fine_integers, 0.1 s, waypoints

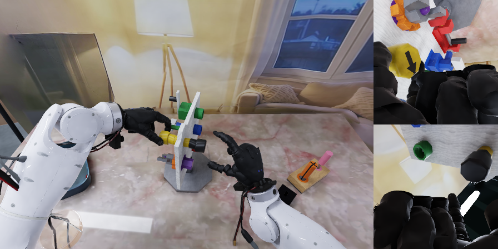R 448 -95 266, 26 96 2, -71 20 -68, 59, tips -33 -114 184, -29 -190 189, -18 -134 104, -4 -136 98, 14 -135 95. L 490 59 267, -36 -81 -47, 93 -26 -27, 34, tips 7 129 197, 8 177 185, 1 131 108, 14 131 99, 30 132 94. Camera 91 -13 720, 71 0 -71, 1 -100 0
44846,-9487,26650,-13436,8170,4420,5932,-3280,-11424,18376,-2869,-18960,18922,-1784,-13419,10431,-404,-13605,9803,1356,-13463,9525,48974,5874,26687,17718,15919,-13089,3396,653,12938,19656,751,17658,18466,84,13074,10826,1394,13083,9867,3013,13172,9406

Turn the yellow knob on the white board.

44831,-9500,26623,-13396,8150,4404,6030,-3225,-11452,18378,-2813,-18905,18911,-1788,-13420,10427,-404,-13605,9803,1360,-13463,9530,48880,5631,26496,17854,15295,-12405,0,649,12943,19655,751,17658,18465,83,13074,10825,1393,13083,9866,3012,13172,9405
